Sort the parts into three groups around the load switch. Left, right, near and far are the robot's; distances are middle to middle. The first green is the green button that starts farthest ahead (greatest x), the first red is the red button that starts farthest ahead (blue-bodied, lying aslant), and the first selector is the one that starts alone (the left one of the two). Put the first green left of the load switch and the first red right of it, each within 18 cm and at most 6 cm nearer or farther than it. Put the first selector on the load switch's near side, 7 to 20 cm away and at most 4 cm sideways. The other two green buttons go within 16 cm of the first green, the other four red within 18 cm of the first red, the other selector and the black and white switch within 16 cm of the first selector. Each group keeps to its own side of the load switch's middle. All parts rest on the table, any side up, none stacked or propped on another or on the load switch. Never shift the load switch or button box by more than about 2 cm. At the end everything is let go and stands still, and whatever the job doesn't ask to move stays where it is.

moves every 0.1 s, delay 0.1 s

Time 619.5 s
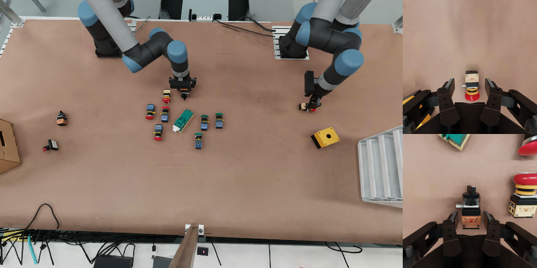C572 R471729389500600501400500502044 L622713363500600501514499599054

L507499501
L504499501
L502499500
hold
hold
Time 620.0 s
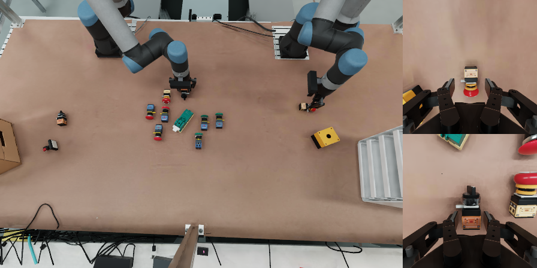C572 R471729389500600500400500503044 L624713363500600500513500599054

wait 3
R500489499 L501507502
R500479499 L503514503
R494458498 L503525503
R488439495 L502533503
R462438487499499499500 L501534502
R438444480 L501533502
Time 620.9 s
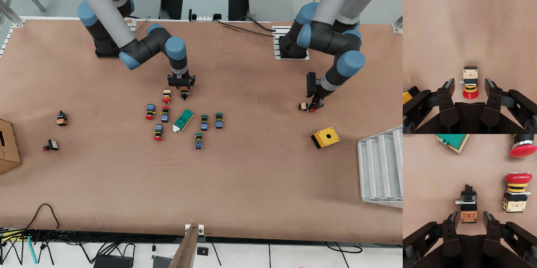C572 R469722389499600501400499503044 L625717363500600499513501599054

R416460474499498499500 L501531501
R401475471499497500500 L500529501
R392487470499496500500 L500526501
R388494470500496500500 L500523501
R386498469500495500506 L500517501
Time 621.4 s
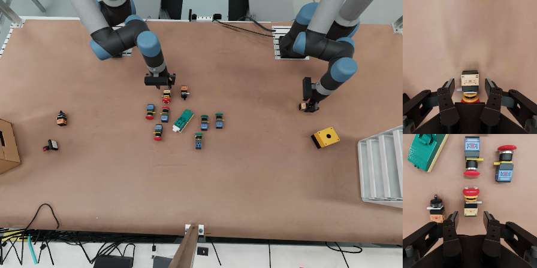C572 R445710381500600500400500501044 L625726363500600499513501599054

R385500469500495500506 L500512501
R385501469500494500509 L500508501501499500460
R385501469499494500509 L500505501501499500460
R385501469499493500507 L500503501501499500460
R385501469499493500506
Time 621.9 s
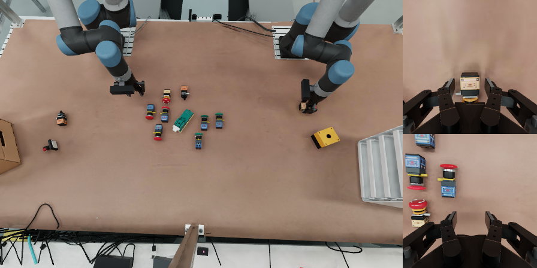C572 R410711372500600501400500495051 L625729364500600499512500599045

R384501469499493500506 L500501501501500500462
R384501469499493500505 L500498501501500500467
R384501469500493500500 L500490501500500500467
R384501469500493500500 L500482501500500500467
R383501468500493500500 L500467501
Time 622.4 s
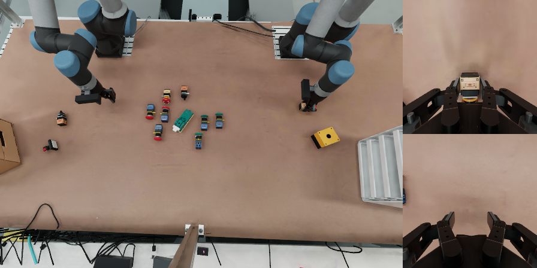C572 R376712362500600500401500488058 L625728364500600500512500599033

R383501467499494500500 L500454500
R383501467499494500500 L499449499
R383501467499495500500 L499447499
R392501469499495500500 L499455499
R400501472500496500500 L499462499
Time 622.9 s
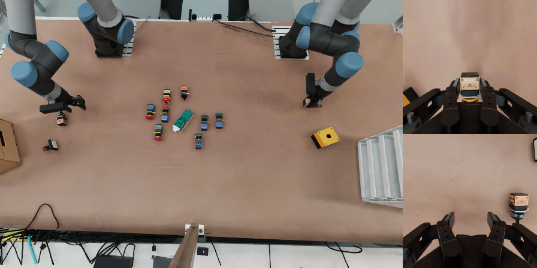C572 R341712353500600500402500482058 L625717364500600500512500599033

R419501477500497500500 L499474499
R436501482 L499483499
R458500488 L499490499
R474499492 L499494499
R486499495 L499495499
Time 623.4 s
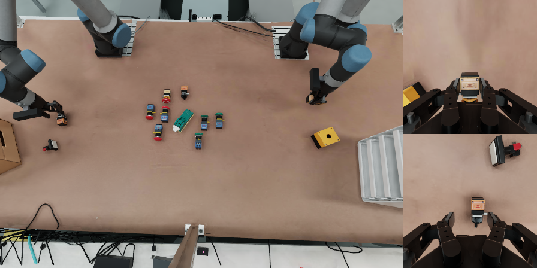C572 R319713346500600500402500479058 L625710364500600500512500599033

R492499497 L499497499
R496499498 L499498499
R497499498
R498499498
R499499499
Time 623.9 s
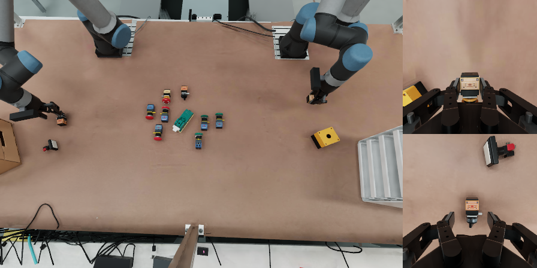C572 R316713346500600500402500479058 L625709364500600500512500599033

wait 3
R500505501 L491501502500501500490
R499511501500502500500 L481501503501502500490
R499520501 L458501506501505500490
R500528502500503500500 L438501509501508500490
R501531502 L416500512500512500490
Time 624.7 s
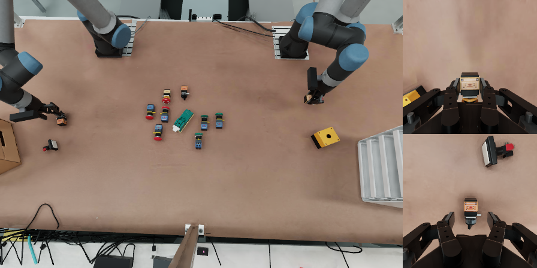C572 R315715345500600500402500479058 L620709364500600500514500599033

R501530502 L401500515500516500490
R501528502 L391500517500519500490
R501526502 L386500518500522500490
R501524502 L383501518500525500490
R501523502 L382501518500528500490
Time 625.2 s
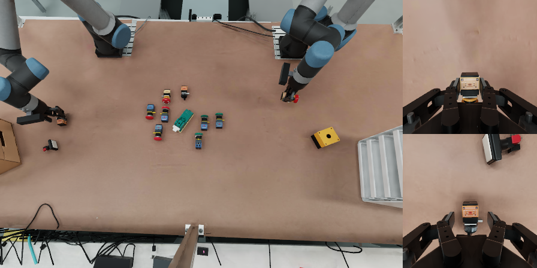C572 R315723345500600500402500481058 L591709368500600500530500595033

R502521502 L381501518500530500490
R502518502 L381501518500532500490
R502514502 L380501517500533500490
R502510502 L380501517500534500490
R502507502500500500460 L380501517500535500490
